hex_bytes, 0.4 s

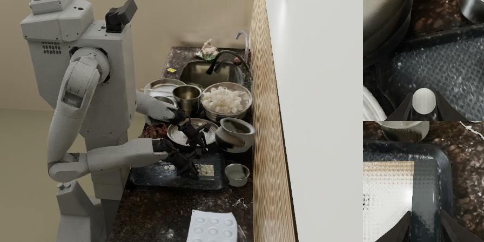R 65 1242 1384, 68 73 -1, -1 0 -100, 33. L 113 1244 1586, 64 75 -19, -29 0 -96, 25. Camera 1299, 0 56 83, 100 0 0

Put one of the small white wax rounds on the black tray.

7C97638D98227EF7EAB267708A08D57EB802819C81
